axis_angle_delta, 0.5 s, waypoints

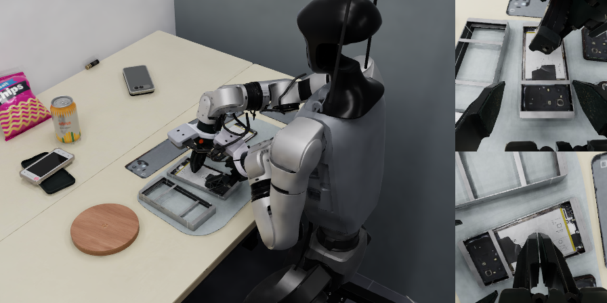R 306 71 33, 9 36 -93, 96 -28 -2, 2. L 234 71 49, 75 7 -66, 9 -100 -1, 81. Camera -410 882 910, 48 -63 -61, -79 -61 0

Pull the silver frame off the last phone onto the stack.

right position: -0.1 0.0 0.0; rotation: 0.37 -0.09 -0.92 0.5; gripper: 0.1
left position: 0.2 -1.1 -1.7; rotation: 0.24 -0.72 -0.65 0.8; gripper: 8.2
